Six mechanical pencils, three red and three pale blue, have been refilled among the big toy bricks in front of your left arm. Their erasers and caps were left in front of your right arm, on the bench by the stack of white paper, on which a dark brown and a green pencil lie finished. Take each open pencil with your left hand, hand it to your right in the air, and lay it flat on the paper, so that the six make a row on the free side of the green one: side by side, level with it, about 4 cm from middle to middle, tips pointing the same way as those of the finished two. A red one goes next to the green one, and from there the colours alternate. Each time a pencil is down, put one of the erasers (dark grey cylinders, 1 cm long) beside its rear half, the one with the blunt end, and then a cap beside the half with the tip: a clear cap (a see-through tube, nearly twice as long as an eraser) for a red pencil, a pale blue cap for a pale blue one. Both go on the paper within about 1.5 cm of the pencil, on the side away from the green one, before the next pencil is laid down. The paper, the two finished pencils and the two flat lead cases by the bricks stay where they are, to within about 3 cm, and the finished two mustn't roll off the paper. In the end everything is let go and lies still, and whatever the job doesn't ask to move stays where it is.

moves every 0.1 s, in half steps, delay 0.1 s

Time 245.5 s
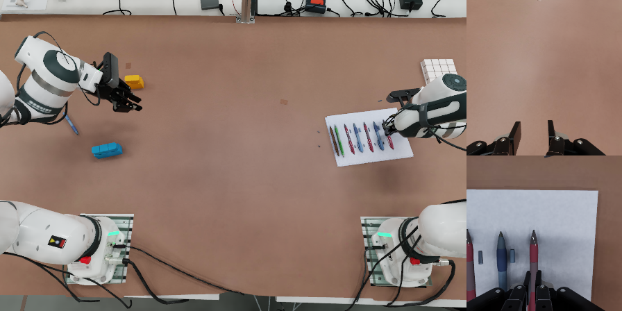C572 R662758359500600500599500512009e656597294 L425721371558581499523482404036e389592279

hold
R500498500500500500514
R500498500500500500509
R500498500500500500509
hold
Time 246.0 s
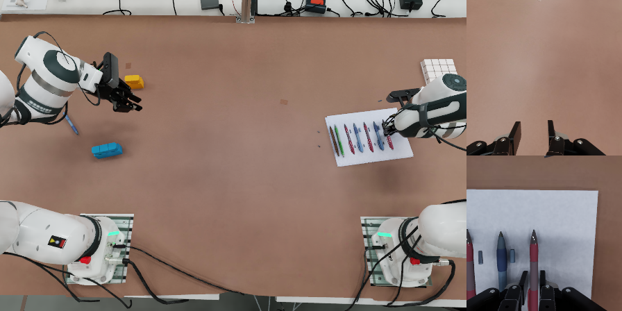C572 R662758359500600500599500512018e656597294 L425721371558581499523482404036e389592279

hold
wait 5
R500478498 L482500500502504504500
R500458498 L464498502506508508500
R474452492498510502519 L436496505510516514500
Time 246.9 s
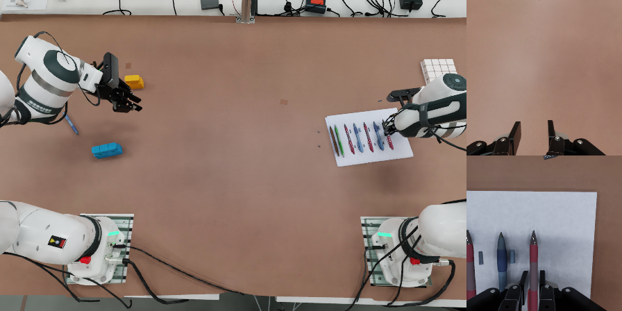C572 R662757360500600500599500512018e655597293 L424721371558582498522483404036e389592279

R448452486498518502519 L414492509516520518500
R420468477498524502518 L400490511518524518500
R398484471498528502500 L396486509520526518500
R392494467498528502500 L396484507520528518500
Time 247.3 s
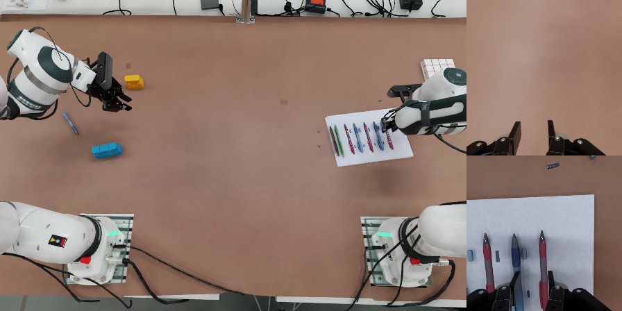C572 R657751359501600501600499505037e653594287 L413722372549587497514489402036e388592279

R394500469498530502500 L396482505520528518500
R400500471498530502500 L398480505520530518500
R404500475498530502500 L400480503518530518500
R404500475500530502500 L400480503516532518500
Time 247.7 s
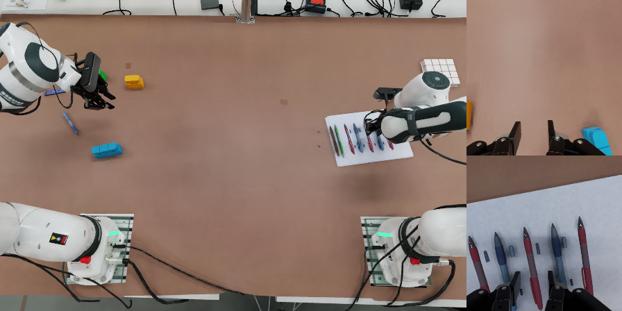C572 R641750356501600500600499491037e649593285 L398722374538592497501497400036e386592278

R404498475500528502500 L402480503516532518500
R404498475500528502500 L400480503516532518500
R404498475500528502500 L400480503514532520500
R404498477500530502500 L400482501514532520500
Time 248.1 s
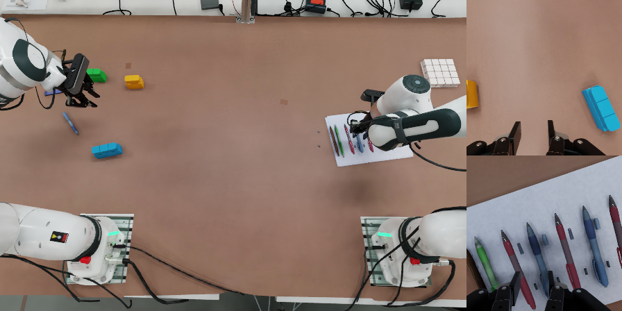C572 R627751353501600500598499478037e646593284 L383721375528596498486501401036e385592278

R404498477500530502500 L400482501512532520500
R402498479500530502500 L402482503510534518500
R402500483500528502500 L400484503510534518500
R400500485500528502500 L398486505508534518500
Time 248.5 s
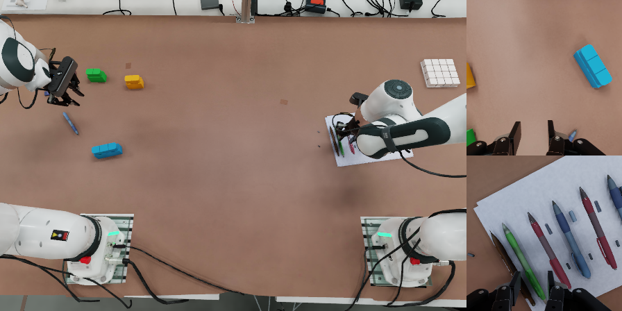C572 R614750349500600500593500464037e642593283 L369720376516599498471503404036e383592277

R400502487498528500500 L398490505506534520500
R400508487498528500500 L398502505506534520500
R402514487496526500500 L398512507504534522500
R422532491496522500500 L402532507502534516500
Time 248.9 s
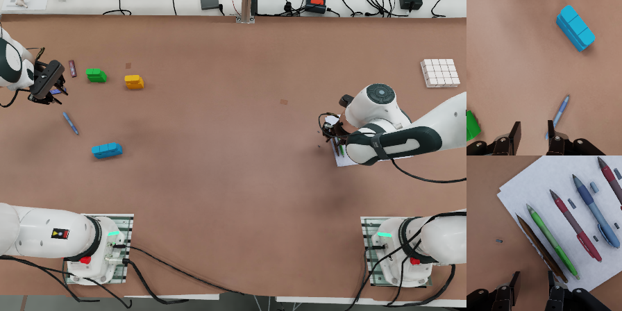C572 R600749346500600502587501451037e639593282 L355718377506600500456502410036e382592278

R444550496494520500500 L408548509500534508500
R466558500494514500500 L418568509500536504500
R478560506494508502500 L428580509500534502500
R484554510494504502500 L450592510500530500500
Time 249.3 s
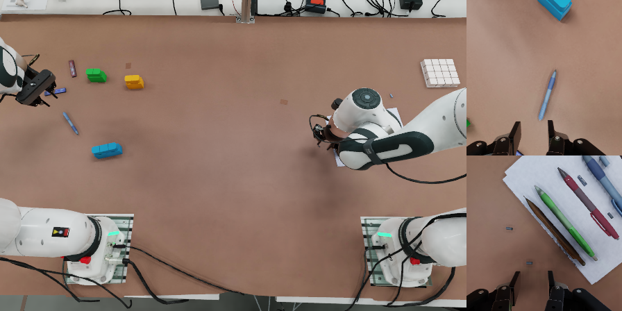C572 R594751344501600502583500444037e637595285 L342724377500600500442499419036e381593283

R486548510 L466598510500528498500
R484538510 L480598510500520496500
R484532510 L488590510502512496500
R484528508 L492570510502506496500e476526550
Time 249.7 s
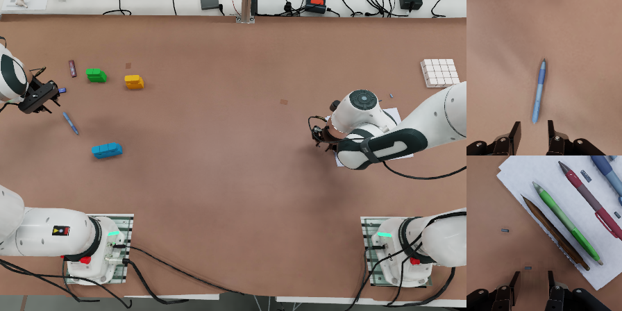C572 R594755344501600500583500444037e636596290 L338738377499600499432498426036e380597294

R484526508 L494558510e470522536
R484524508 L494544508
R484524506 L490534504
R484524506 L490524502
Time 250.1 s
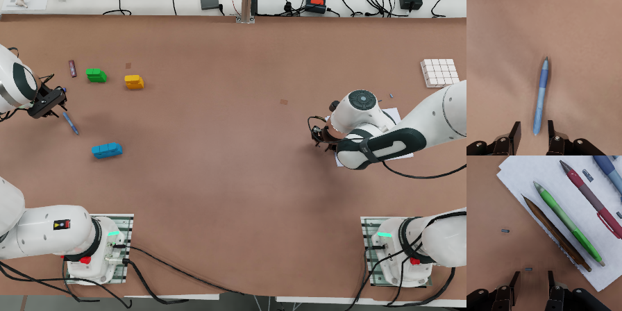C572 R594756344501600500583500444037e635597291 L338747378500600499432499427036e378601301

R486524506 L494522502
R488522506 L494520504e470508504
R492518504 L494522504e464508504
R494512504 L490518502
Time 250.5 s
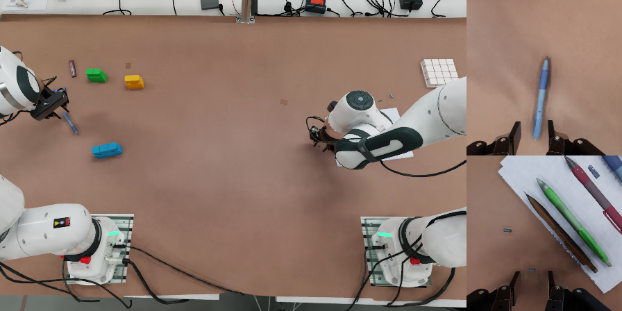C572 R592758345500600500582500443037e635598293 L338750378500600499431499427036e376602303

R498504502 L486516500
L488518500
R502494498 L492514502
R502496498 L494510502e472506498
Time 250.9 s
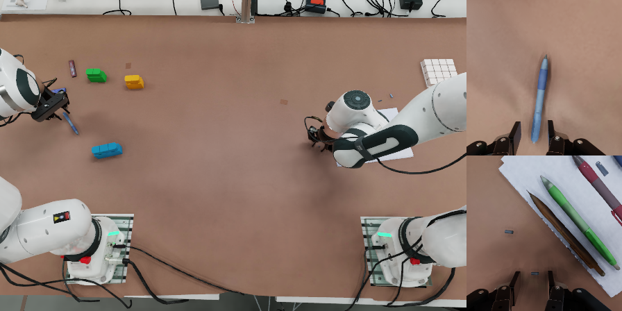C572 R591760345500600499582500443037e634600295 L338753378501600499431500427036e373603303

R504496498 L494506502e470504494
R504496498 L490502502
R504498498 L488500500
R504498498 L490502500
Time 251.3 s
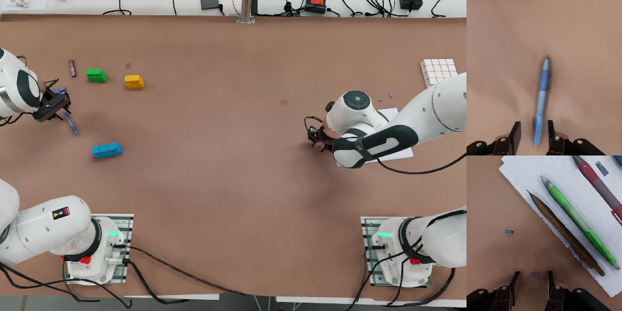C572 R591760345500600499582500443037e634600295 L338753378501600499431500428036e370603303

R502498498 L494502500
R502498496 Le484502496
R502498496 Le486502496
R502498496
